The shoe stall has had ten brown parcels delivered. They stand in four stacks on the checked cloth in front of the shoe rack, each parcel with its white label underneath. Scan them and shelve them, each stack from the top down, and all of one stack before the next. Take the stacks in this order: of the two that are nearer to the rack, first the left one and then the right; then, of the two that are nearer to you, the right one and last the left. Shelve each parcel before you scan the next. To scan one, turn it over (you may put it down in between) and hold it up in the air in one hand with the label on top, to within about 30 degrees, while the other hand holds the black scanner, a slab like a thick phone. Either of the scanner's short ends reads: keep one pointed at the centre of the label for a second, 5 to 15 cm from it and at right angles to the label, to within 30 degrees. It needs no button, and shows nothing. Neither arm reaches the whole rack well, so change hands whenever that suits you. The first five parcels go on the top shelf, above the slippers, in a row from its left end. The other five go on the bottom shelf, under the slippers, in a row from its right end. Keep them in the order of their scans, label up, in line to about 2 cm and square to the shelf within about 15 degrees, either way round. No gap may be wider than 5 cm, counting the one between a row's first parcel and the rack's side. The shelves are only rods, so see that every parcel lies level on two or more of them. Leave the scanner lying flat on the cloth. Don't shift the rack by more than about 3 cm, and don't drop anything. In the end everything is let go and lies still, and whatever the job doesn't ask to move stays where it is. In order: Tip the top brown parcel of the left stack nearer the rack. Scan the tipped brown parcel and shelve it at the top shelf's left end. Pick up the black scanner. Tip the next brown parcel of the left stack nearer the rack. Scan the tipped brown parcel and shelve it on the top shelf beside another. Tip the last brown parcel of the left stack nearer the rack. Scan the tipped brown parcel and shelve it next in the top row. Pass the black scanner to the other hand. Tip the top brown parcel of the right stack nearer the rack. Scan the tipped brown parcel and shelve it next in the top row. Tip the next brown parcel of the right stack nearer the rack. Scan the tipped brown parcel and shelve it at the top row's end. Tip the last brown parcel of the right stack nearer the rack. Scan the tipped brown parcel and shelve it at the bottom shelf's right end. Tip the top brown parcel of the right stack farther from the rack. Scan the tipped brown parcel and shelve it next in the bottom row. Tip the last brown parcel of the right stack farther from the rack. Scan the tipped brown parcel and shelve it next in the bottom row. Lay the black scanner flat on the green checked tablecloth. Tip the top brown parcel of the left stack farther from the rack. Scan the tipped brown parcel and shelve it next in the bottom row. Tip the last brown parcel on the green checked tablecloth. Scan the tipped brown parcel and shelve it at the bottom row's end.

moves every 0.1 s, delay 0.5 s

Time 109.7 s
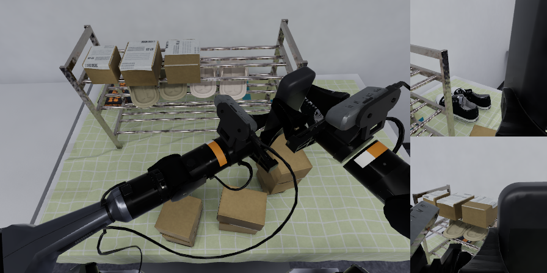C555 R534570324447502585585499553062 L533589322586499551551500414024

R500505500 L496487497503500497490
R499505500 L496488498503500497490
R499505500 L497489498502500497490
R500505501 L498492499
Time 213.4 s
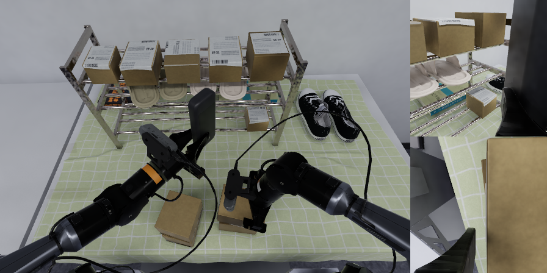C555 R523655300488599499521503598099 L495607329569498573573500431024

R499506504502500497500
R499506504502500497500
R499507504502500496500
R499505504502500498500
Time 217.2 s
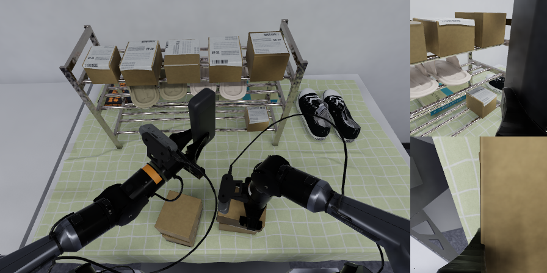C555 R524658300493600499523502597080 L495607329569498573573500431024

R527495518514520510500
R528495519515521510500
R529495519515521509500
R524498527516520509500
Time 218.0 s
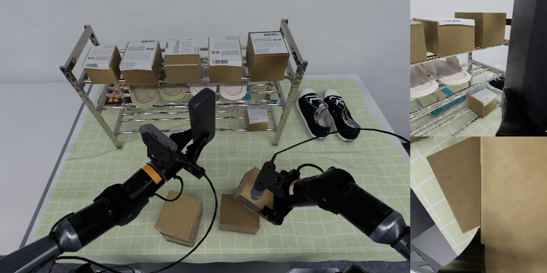C555 R540653307477594526556491583080 L495607329569498573573500431024

R505507543514514507500
R506509544515514508500
R505506538514512507500
R507506539515512509500
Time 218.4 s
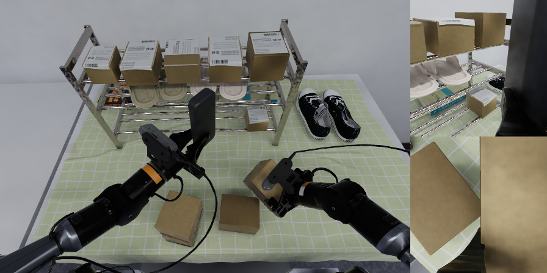C555 R545657317477588542572487568080 L495607329569498573573500431024

R510507541517513510500
R508502533514510508500
R509501530515510510500
R511502531517512511500
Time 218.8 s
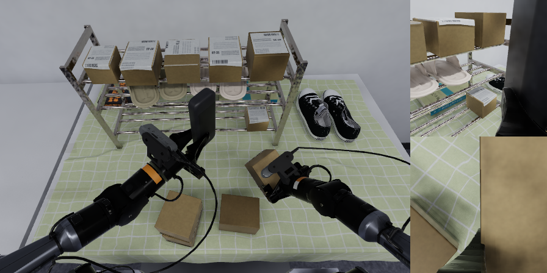C555 R547664328479582554583485554080 L495607329569498573573500431024

R514504530519513514500
R516502527521513514500
R516499522520512515500
R514497517519510514500
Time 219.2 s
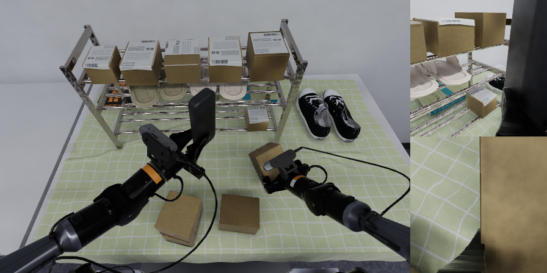C555 R550669337481574565589486543080 L495607329569498573573500431024

R510499512516507511500
R506503508512504508500
R503505502508501505500
R502509496504500502500
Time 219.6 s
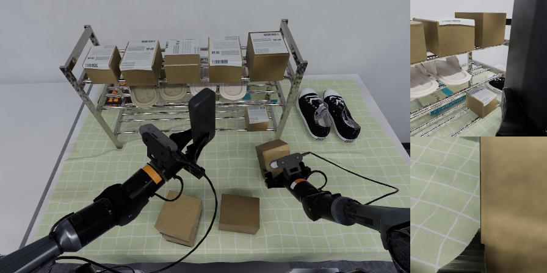C555 R556675343483560578596492527080 L495607329569498573573500431024

R502511490500499500500
R503512486497500499500
R503513485495500499500
R503514485495499499500
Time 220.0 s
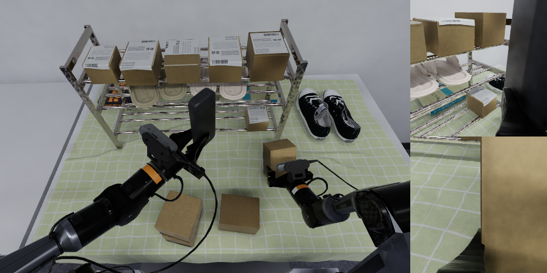C555 R559677346484549586598499519080 L495607329569498573573500431024

R503514484494499498500
R504514483494500498500
R504515483493499498500
R503515483493499498500
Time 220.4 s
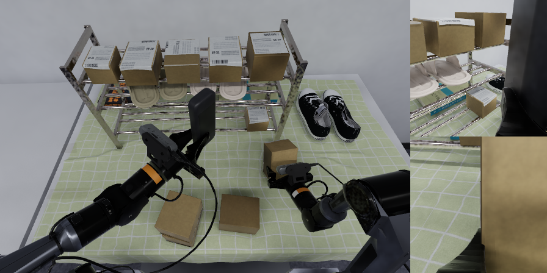C555 R559677345483545588598500519081 L495607329569498573573500431024

R504515483493499497500
R503514485494499497500
R503514487494499497500
R502513489494499498500
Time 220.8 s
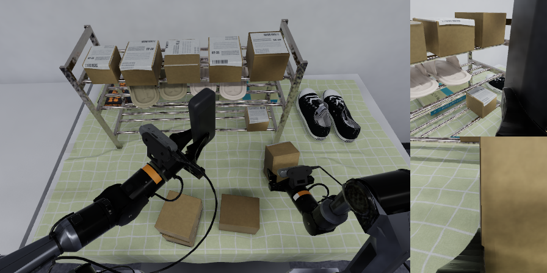C555 R560678343483546587598500519081 L495607329569498573573500431024

R502513490494499498500
R502513490494499497500
R502513490494499497500
R502512491495499498500
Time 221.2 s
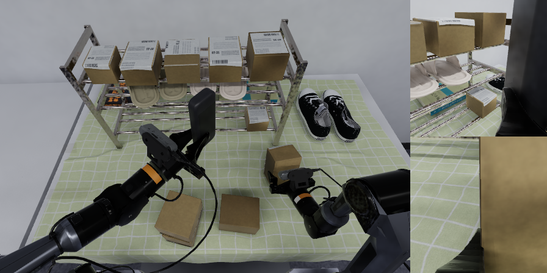C555 R560679341483546587598500519081 L495607329569498573573500431024

R502510493496499498500
R501508495497499498500
R501506497497500498500
R500504499
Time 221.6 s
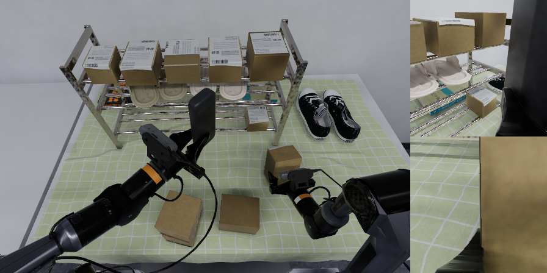C555 R560679340483547587598500519081 L495607329569498573573500431024

R500503500
hold
R500500502
R500499502
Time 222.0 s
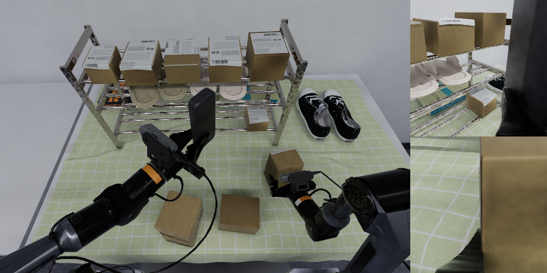C555 R560681339483549585598500519081 L495607329569498573573500431024

R500499502
R500499502501500500514
R500499502501500500514
R500497503501500501508
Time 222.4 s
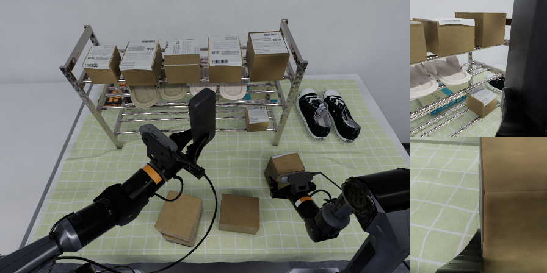C555 R561682338483551584598499520081 L495607329569498573573500431024

R498488507505501502500
R498488508506501502500
R498489507505501502500
R499489507503500502500
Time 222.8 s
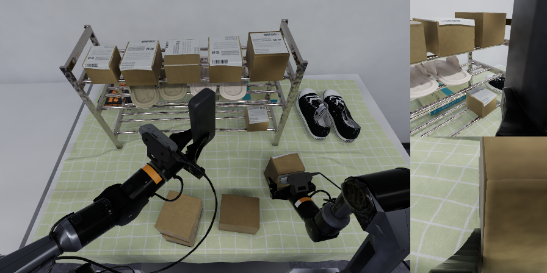C555 R561685336484556581598498520094 L495607329569498573573500431024

R499491505500500501500
R499490503494500500500
R499490501490500499500
R499489499486500498500
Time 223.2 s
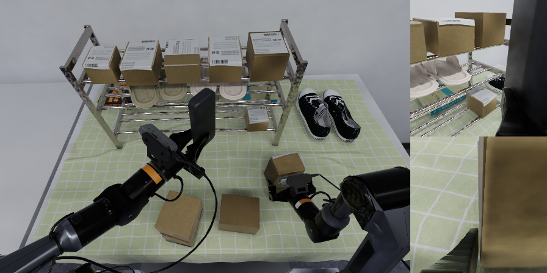C555 R561684336484555582598498520094 L495607329569498573573500431024

R500488498485500497500
R500488497483500497500
R500488497482500496500
R501492498480500496500
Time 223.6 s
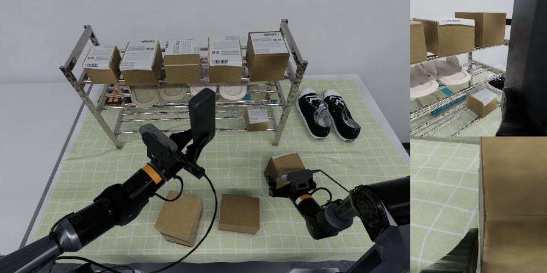C555 R560679339484556582598499520094 L495607329569498573573500431024

R502496497478500495500
R501500496476500495500
R500502494475500495500
R499503494475499495500
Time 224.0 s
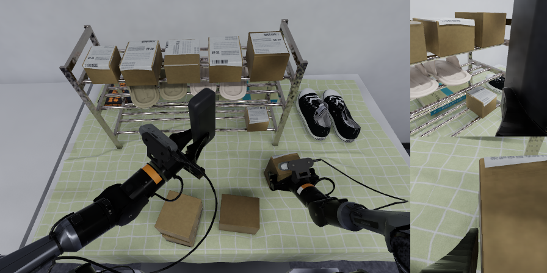C555 R560674339486568572598499519094 L495607329569498573573500431024

R499505493474499496500
R500507493473499495500
R500507493473499495500
R501508493473499495500
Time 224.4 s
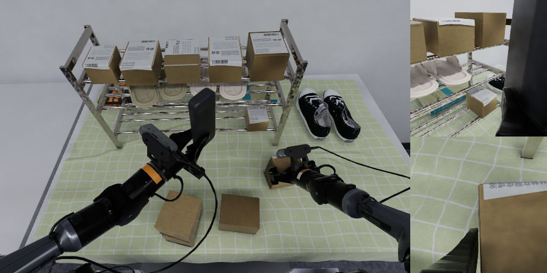C555 R560672340490583554598500519094 L495607329569498573573500431024

R501507492474499495500
R502507492474500495500
R502506492475500495500
R502505493480500496500
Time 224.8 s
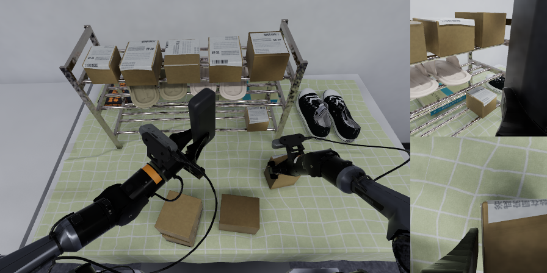C555 R560672340493595530598501519094 L495607329569498573573500431024

R502504493484500496500
R502503493490500498467
R502502494494500498467
R502502495496500499481
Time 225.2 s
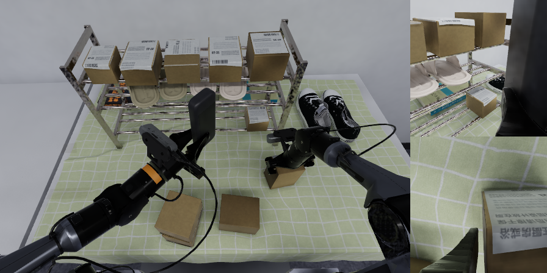C555 R559674340498600504598501520094 L495607329569498573573500431024

R502503495496500499483
R502502495497500499484
R502502495497500499484
R501503495497500499490
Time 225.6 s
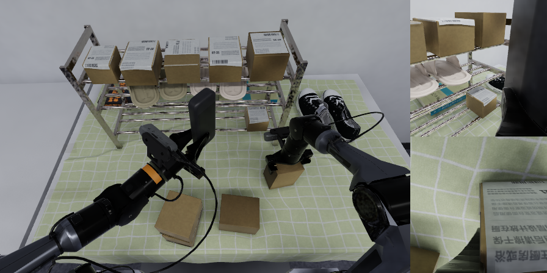C555 R560675340500600494598502520079 L495607329569498573573500431024

R501502495497500499490
R501502496
R501502496
R501502496
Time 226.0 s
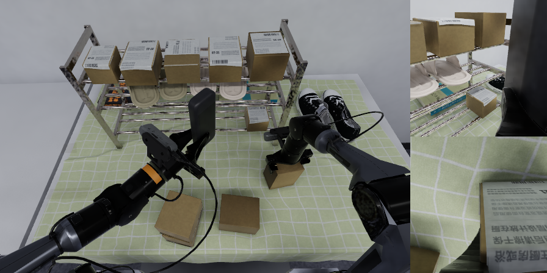C555 R560675340500600493598502520078 L495607329569498573573500431024

R501502497
R501502497
R501502497
R501502497
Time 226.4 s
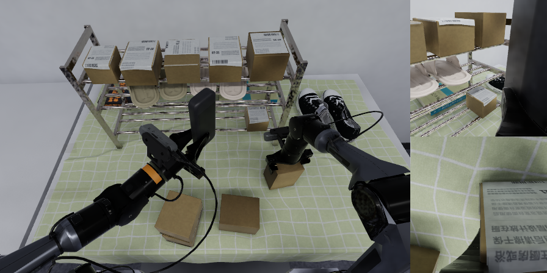C555 R560675339500600492598502520078 L495607329569498573573500431024

R501502497
R501502498
R501502498
R501502498
R501501498
R501501498
R501501498
R500501498
R500501498
R501501498
R501501499
R500496499502500500490
R500490499504500501490
R500479501510500502490
R498468505516500503490
R494464512524499505490
R489461521531499507490
R485466526535498509490
R483469527536497509490
R483469526536497509490
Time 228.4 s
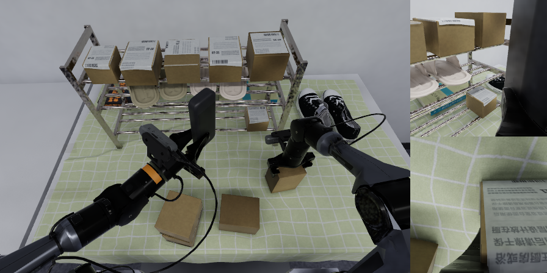C555 R561674334501600491598501520078 L495607329569498573573500431024

R482466525536497510490
R482462523536497510490
R482459522537497511490
R483457519537497511490 L506498503500501500490
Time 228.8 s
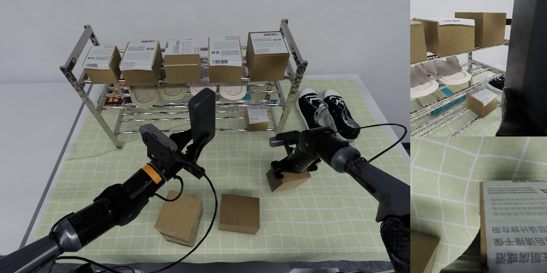C555 R560668333497599513598500522078 L495607329569498573573500431024

R484455518537497512490 L512497506
R483454519535497512490 L525494511499503499490
R483454520534497512490 L534490514500504499490
R485456521530498510490 L531491511499504498490
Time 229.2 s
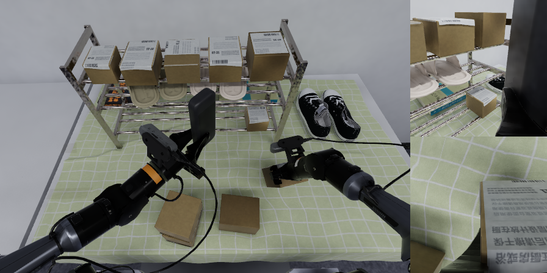C555 R557666332491593537596499526078 L495607329569498573573500431024

R483459526529498511490 L533493511499504499490
R480460530530498511490 L536494511499505498490
R480461531529498512490 L536495510499505499490
R480461531529498512490 L538497509499505498490
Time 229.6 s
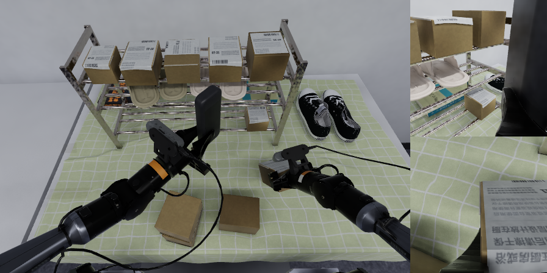C555 R554662331483580557595499530078 L501606333570499572572500430024

R478461530529498513490 L541497509499505499490
R479461528528498512490 L537497508499505499490
R482459524528498512490 L534498506499504499490
R485458521527498511490 L530499504499504498490
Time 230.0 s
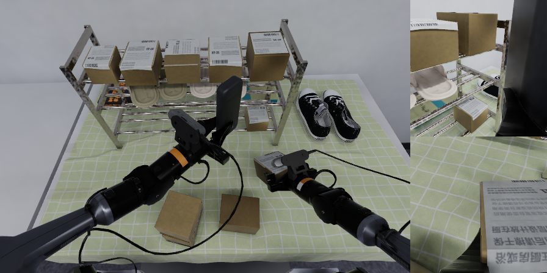C555 R550661334477568569594498533078 L512606337573499569569498427024

R486457518525499511490 L527499502500503499490
R487458517523499510490 L522498501500503499490
R490459516521500509490 L517496499
R491458514521500510490 L513495499
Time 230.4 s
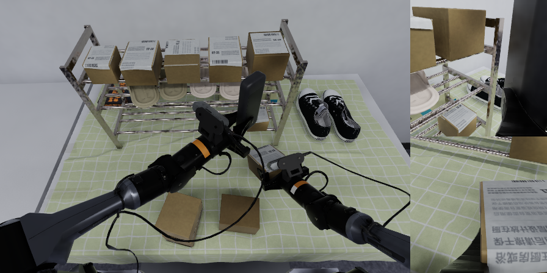C555 R545661337470555578593499536078 L524607341576500565565496424024

R491458512522500510490 L512495498
R492457511523500510490 L511495498500502499490
R492457511523500510490 L510495499
R494458512521500510490 L508495498
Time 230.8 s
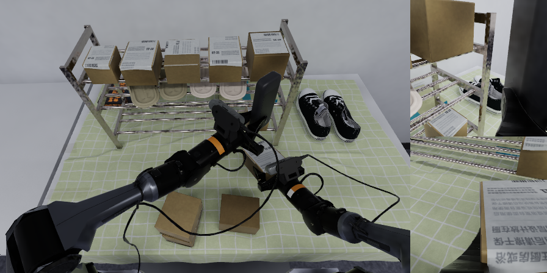C555 R542659338466545583592499539078 L531609343578501563563496423024

R495457510520500510490 L506494497
R495457508520500510490 L504494496
R495459508518500509490 L503493496
R496461510516501508490 L502493496
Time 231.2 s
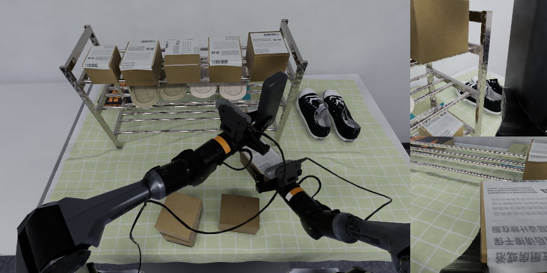C555 R540658338462536585591499541078 L534609343578501562562495422024

R497463510515501507490 L502493496
R498464510514501507490 L502493497
R498464511514502507490 L502494497
R498464511514502507490 L501495498
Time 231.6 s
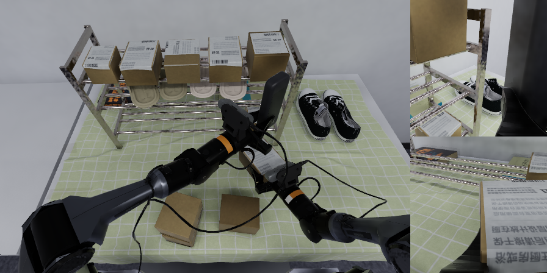C555 R539656337460528587591499542078 L535610343578501562562495422024

R499467510512501506490 L500497498
R500474507509501504490 L499498499
R499483504506501503490 L499498500
R501491502503501502490 L499498500
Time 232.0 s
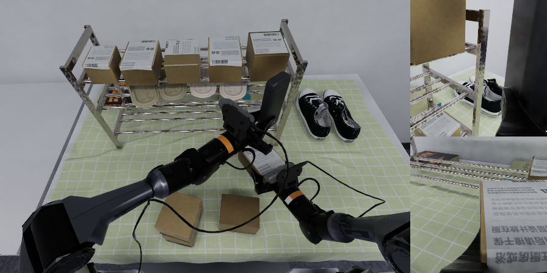C555 R539655337460526588591499542078 L536609343579501562562495422024

R501496501 L499498500
L499498500
L499498500
hold
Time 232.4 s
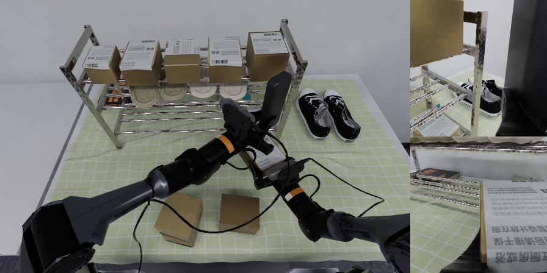C555 R538648339459516590591499542078 L536609343579501562562495421024

hold
hold
hold
hold
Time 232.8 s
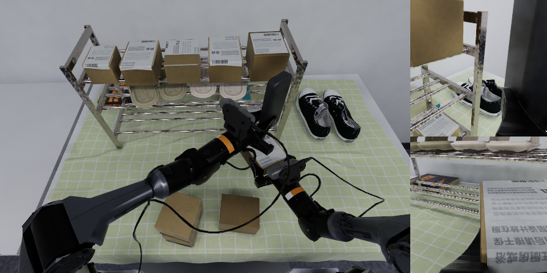C555 R538647340459515590591499541078 L536609342579501562562495421024

R495501503500501499490 L493499499
R491502507500503499490 L487497498501499500490
R482507511500506498490 L473496495501497500490
R476513514499509497490 L463497494501496500490
R480513511499508497490 L467498496501496500490
R481514511499510497490 L466498494501496500490
R478516511498511497490 L463499492502495500490
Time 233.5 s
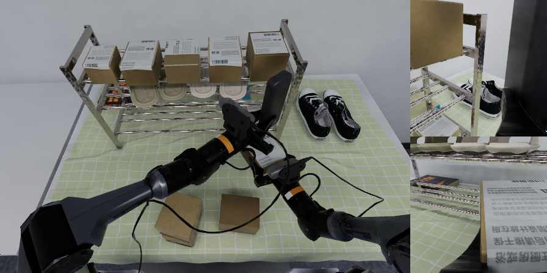C555 R537646340460513591591499540078 L535607341579500561561495421024

R478517510498510497490 L465500491501496500490
R481518518498511498490 L464501490502495501490
R482519526498513499490 L462503490501495500490
R485518528498513499490 L464505490501495501490
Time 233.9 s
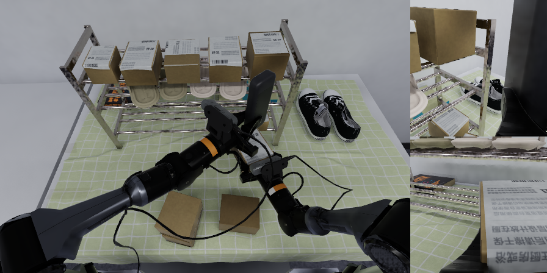C555 R529649344468515593594498533078 L524605340576500565564496424024

R489517532499511500490 L466507490501496500490
R491517535500509500490 L467508489501496500490
R490517536501508500490 L469508489501496500490
R495513540502507499490 L475508491501497500490
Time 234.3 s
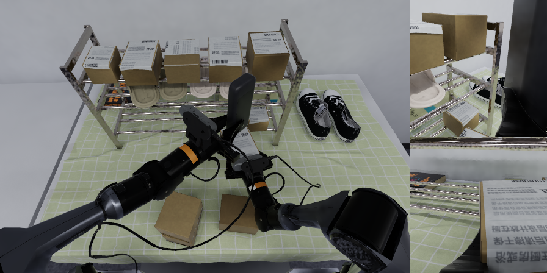C555 R521654350480517596598498521078 L512604335574499567567498426024

R499510542503506499490 L481507494501497500490
R501507541503504499490 L486506496
R501508538503503498490 L492505498
R499508534502501497490 L496504500
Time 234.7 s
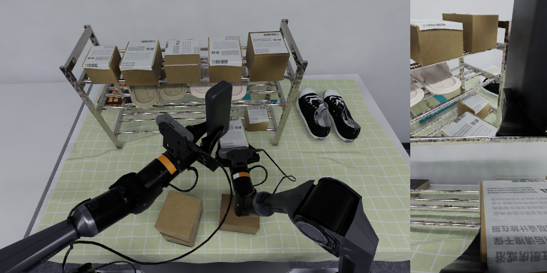C555 R516658362490515598600500510078 L500605331571499571571499429024

R498507529501500497490 L498504502
R498507524 L499505502
R499508519 L499505502
R499509515 L500504501
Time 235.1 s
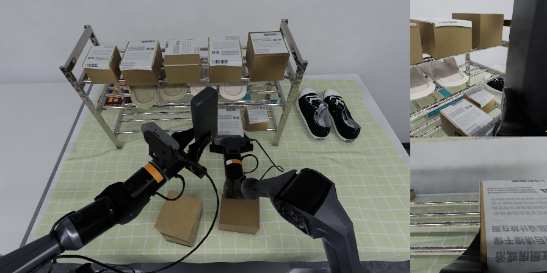C555 R516660375498511599600501502078 L495606329569498572572499431024

R499510512 L500503502
R499510510500499498490 L500503502
R499509509 L500503501
R500507508 L501503501
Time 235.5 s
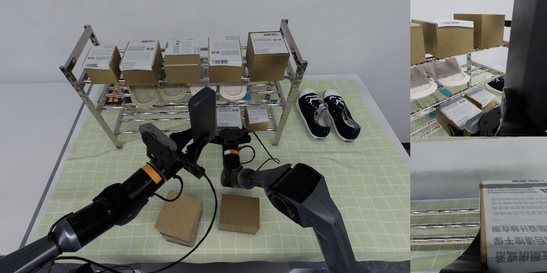C555 R516661384499509600600501501078 L495606329569498572572500431024

R500509506 L501502501
R501512505
R501512503
R501511502
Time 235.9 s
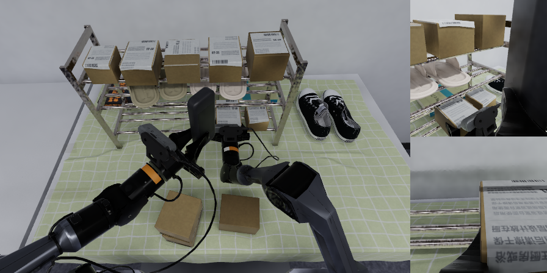C555 R515663387499509600600501501078 L494606329569497573573500431024

R501511501498500498490
R501511501498500498490
R501511501498499498490
R502510500498499498490
